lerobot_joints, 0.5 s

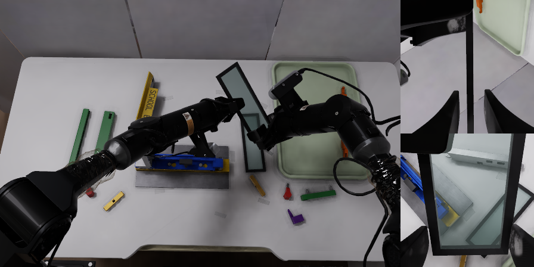R joints 11 92 -65 35 50 -50, 344 -143 200, 25 50 -83, 69 -69 -21, 70. L joints -38 108 -68 54 -23 75, 382 -79 238, 50 -80 -34, 25 51 -83, 21. Camera 32 2 929, 37 0 -93, 2 -100 1
{"right_j1.pos": 10.8, "right_j2.pos": 92.3, "right_j3.pos": -65.3, "right_j4.pos": 35.0, "right_j5.pos": 50.3, "right_j6.pos": -50.2, "right_grip.pos": 70, "left_j1.pos": -38.0, "left_j2.pos": 107.8, "left_j3.pos": -68.1, "left_j4.pos": 53.9, "left_j5.pos": -23.1, "left_j6.pos": 74.8, "left_grip.pos": 21}

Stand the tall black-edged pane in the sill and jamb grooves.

{"right_j1.pos": 10.8, "right_j2.pos": 92.3, "right_j3.pos": -65.3, "right_j4.pos": 35.0, "right_j5.pos": 50.3, "right_j6.pos": -50.2, "right_grip.pos": 29, "left_j1.pos": -38.0, "left_j2.pos": 107.5, "left_j3.pos": -68.1, "left_j4.pos": 53.9, "left_j5.pos": -22.6, "left_j6.pos": 74.8, "left_grip.pos": 17}
